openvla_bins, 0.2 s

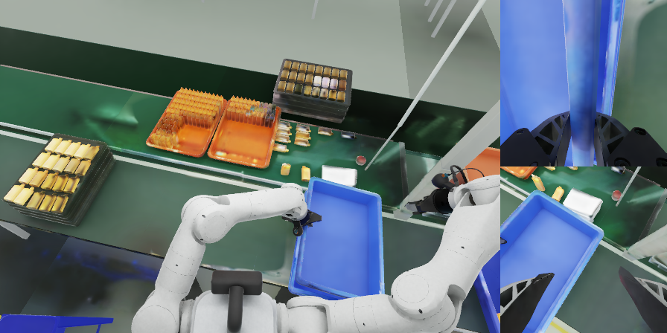R 548 118 944, -16 17 97, 95 -24 20, 82. L 230 240 1154, 38 49 79, -91 4 42, 18. Camera 1285, 3 -57 -82

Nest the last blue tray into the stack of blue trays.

128 128 128 128 128 128 254 128 129 130 128 128 128 0
